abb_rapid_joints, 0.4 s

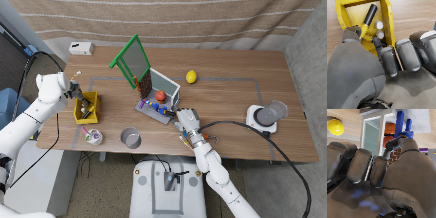R joints -75 -28 -26 -116 -61 -10 -10, 479 -23 102, 52 43 -74, -85 18 -49, 26, tips -54 -144 236, -51 -178 236, -26 -143 137, -5 -145 133, 14 -152 126. L joints 9 68 57 -99 25 44 -60, 527 439 108, -46 -4 -88, 64 67 -37, 31, tips -61 148 217, -60 190 218, -29 154 120, -8 155 117, 11 162 110. Camera 146 2 863, 42 2 -91, 2 -100 -2
T_ROB_R: MoveAbsJ [-75.0,-27.9,-26.2,-116.0,-60.6,-9.9,-10.0], vmax, fine, tool0;
T_ROB_R: g_MoveTo 26.1;
T_ROB_R: Set_thumb [-54.1,-144.0,235.9];
T_ROB_R: Set_index [-51.2,-178.2,236.3];
T_ROB_R: Set_middle [-25.7,-143.5,137.5];
T_ROB_R: Set_ring [-4.9,-145.4,133.5];
T_ROB_R: Set_little [14.4,-152.0,125.6];
T_ROB_L: MoveAbsJ [9.4,68.0,57.3,-99.4,24.9,43.9,-60.3], vmax, fine, tool0;
T_ROB_L: g_MoveTo 31.4;
T_ROB_L: Set_thumb [-60.6,148.3,217.2];
T_ROB_L: Set_index [-59.7,189.6,218.3];
T_ROB_L: Set_middle [-29.1,153.8,120.3];
T_ROB_L: Set_ring [-8.1,155.3,117.4];
T_ROB_L: Set_little [11.5,161.5,109.9];

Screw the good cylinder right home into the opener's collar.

T_ROB_R: MoveAbsJ [-71.1,-32.9,-28.4,-106.6,-68.8,-2.4,-25.4], vmax, fine, tool0;
T_ROB_R: g_MoveTo 28.5;
T_ROB_R: Set_thumb [-53.9,-144.6,235.7];
T_ROB_R: Set_index [-51.0,-177.8,236.1];
T_ROB_R: Set_little [14.4,-152.1,125.5];
T_ROB_L: g_MoveTo 34.1;
T_ROB_L: Set_thumb [-60.5,148.9,217.1];
T_ROB_L: Set_index [-59.6,189.4,218.2];
T_ROB_L: Set_middle [-29.0,153.7,120.4];
